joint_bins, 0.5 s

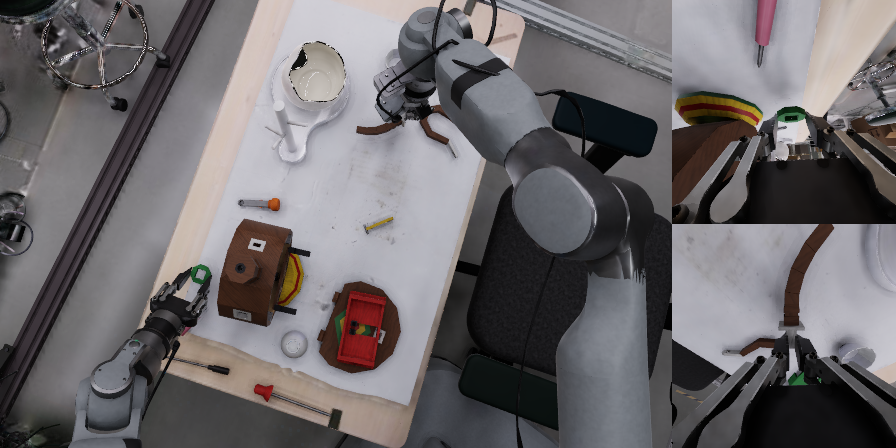R joints 41 41 -129 42 50 4 -62, 505 -618 46, -2 -6 -100, 94 -34 1, 12. L joints -23 -74 90 -61 100 -12 -25, 628 -92 40, 23 -68 -70, 95 32 0, 37. Camera 399 -233 1037, 8 -11 -99, -78 -62 1

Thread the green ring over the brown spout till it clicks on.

140 123 124 139 120 124 142 0 128 136 115 125 131 125 126 0
